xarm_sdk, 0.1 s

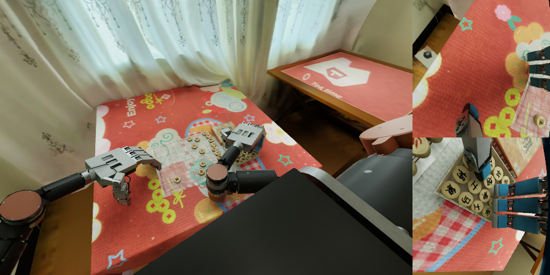R 476 -438 18, -9 -10 -99, 15 98 -11, 15, tips -98 -69 134, -91 -99 128, -62 -109 119, -36 -124 114. L 526 47 32, -3 24 -97, 78 -60 -17, 145, tips -104 36 147, -159 207 126, -127 221 126, -95 234 127. Base. Head -32 46. Camera 120 -32 613, 60 -36 -71, -52 -85 0
right.set_servo_cartesian([475.6, -438.0, 17.8, -173.6, -4.2, 170.8])
right.set_gripper_position(90)
right.move_thumb(-98.4, -68.7, 133.6)
right.move_index(-91.2, -99.2, 127.8)
right.move_middle(-62.0, -108.9, 119.0)
right.move_ring(-36.3, -123.6, 114.5)
left.set_servo_cartesian([525.9, 47.2, 32.3, -169.8, -9.7, 51.1])
left.set_gripper_position(850)
left.move_thumb(-103.8, 35.7, 147.2)
left.move_index(-158.6, 207.1, 125.5)
left.move_middle(-126.7, 221.3, 126.3)
left.move_ring(-94.6, 234.4, 126.9)
base.move(0.0, 0.0, 0.0)
head.move(-31.9, 46.0)

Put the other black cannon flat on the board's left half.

right.set_servo_cartesian([475.2, -438.1, 27.7, -173.6, -4.3, 170.7])
right.set_gripper_position(92)
right.move_thumb(-98.3, -68.4, 133.7)
right.move_index(-91.4, -99.6, 128.0)
right.move_middle(-61.7, -108.4, 118.6)
right.move_ring(-36.2, -123.5, 114.4)
left.set_servo_cartesian([525.8, 47.2, 32.5, -169.7, -9.8, 51.0])
left.set_gripper_position(847)
left.move_thumb(-104.3, 35.5, 147.2)
left.move_middle(-126.8, 221.5, 126.1)
left.move_ring(-94.7, 234.6, 126.7)
base.move(0.0, -0.1, 0.0)
head.move(-31.8, 45.9)
